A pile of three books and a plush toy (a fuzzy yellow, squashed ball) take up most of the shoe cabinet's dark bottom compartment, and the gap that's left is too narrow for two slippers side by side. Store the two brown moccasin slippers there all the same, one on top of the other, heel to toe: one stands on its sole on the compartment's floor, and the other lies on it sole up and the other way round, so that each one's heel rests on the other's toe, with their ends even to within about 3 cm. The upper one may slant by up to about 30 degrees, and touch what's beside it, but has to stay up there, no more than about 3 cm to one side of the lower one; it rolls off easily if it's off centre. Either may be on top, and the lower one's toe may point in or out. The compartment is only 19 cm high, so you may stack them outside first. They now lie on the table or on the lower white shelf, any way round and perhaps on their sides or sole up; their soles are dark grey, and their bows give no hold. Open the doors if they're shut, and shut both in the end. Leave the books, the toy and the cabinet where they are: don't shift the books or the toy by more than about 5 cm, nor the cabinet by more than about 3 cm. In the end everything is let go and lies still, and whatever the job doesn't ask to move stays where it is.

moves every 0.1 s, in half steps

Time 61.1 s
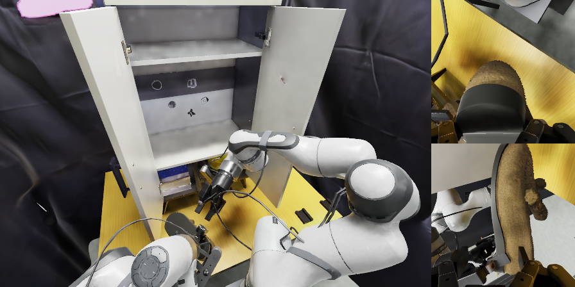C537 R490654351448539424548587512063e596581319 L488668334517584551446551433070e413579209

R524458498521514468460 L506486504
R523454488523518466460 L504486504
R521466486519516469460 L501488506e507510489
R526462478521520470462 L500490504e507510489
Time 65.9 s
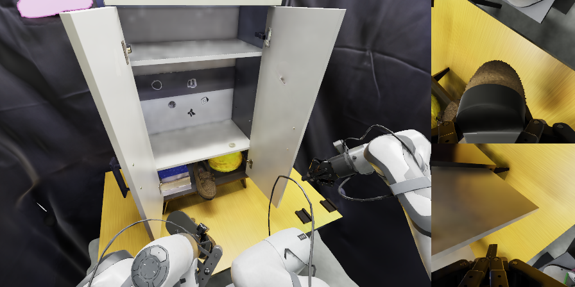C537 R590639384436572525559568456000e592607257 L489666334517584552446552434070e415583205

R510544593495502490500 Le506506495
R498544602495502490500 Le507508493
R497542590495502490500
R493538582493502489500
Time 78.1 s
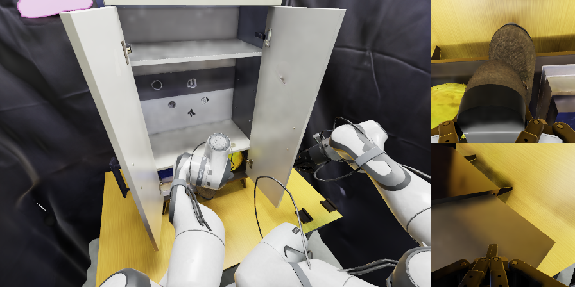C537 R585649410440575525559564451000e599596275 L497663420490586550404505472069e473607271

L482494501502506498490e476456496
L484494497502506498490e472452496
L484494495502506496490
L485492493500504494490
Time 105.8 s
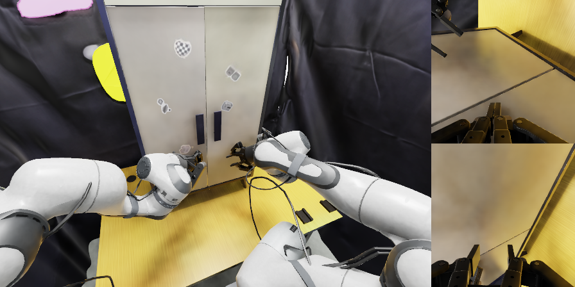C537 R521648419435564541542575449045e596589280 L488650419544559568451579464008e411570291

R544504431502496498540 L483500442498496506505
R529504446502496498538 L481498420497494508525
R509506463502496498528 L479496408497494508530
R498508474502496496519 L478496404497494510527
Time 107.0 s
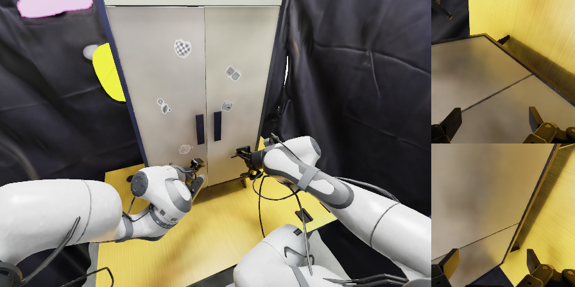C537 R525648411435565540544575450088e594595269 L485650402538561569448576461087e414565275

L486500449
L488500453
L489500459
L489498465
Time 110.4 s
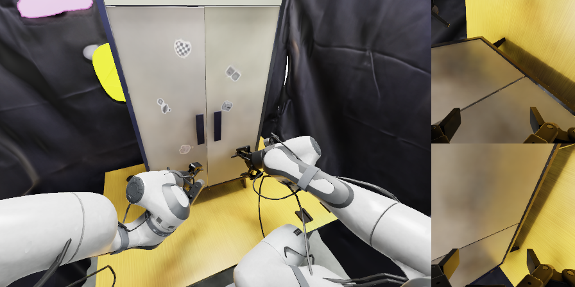C537 R525648411435565540544575450088e594595269 L483650396537563569447575460089e416564267

hold
hold
hold
hold
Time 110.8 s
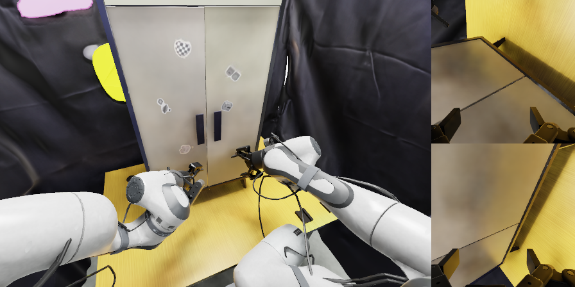C537 R525648411435565540544575450088e594595269 L483650396537563569447575460089e416564267

hold
hold
hold
hold
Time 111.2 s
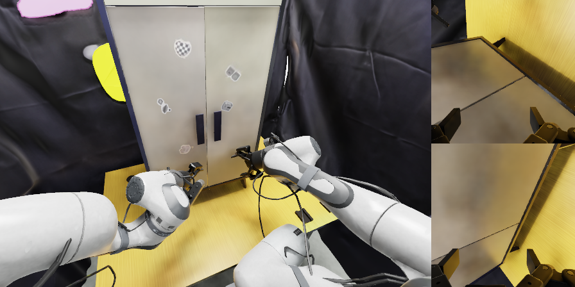C537 R525648411435565540544575450088e594595269 L483650396537563569447575460089e416564267

done
